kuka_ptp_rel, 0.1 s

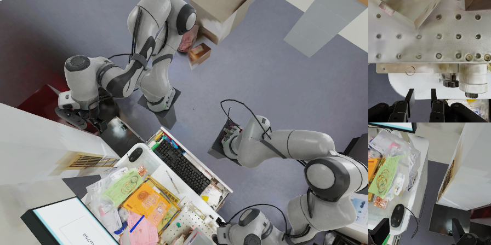R joints -4 -65 -6 -162 -3 127 -10, 349 -358 396, 48 -2 -88, 3 -100 4, 88. L joints -80 -30 109 -148 55 156 -8, 438 441 73, 17 -7 -98, -19 -98 3, 27. Camera 270 86 1169, -21 -13 -97, -53 85 0

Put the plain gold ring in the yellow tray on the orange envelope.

L: PTP_REL {A1 -0.10, A2 0.00, A3 0.08, A4 0.09, A5 -0.11, A6 -0.06, A7 0.07}
L: GRIP(27.2)
